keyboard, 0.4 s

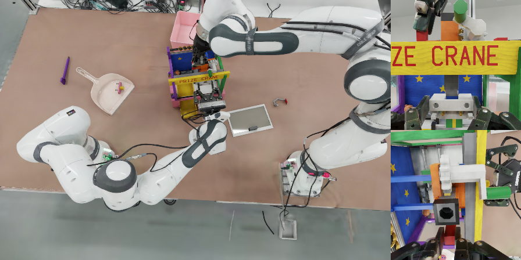R -1 783 583, -27 96 -3, 14 1 -99, 16. L 55 907 553, -16 -8 98, 99 -1 16, 60. Camera 1090, 1 95 32, 100 -1 0

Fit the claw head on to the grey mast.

R> x16 L> a2 r2 w2 i1 x39
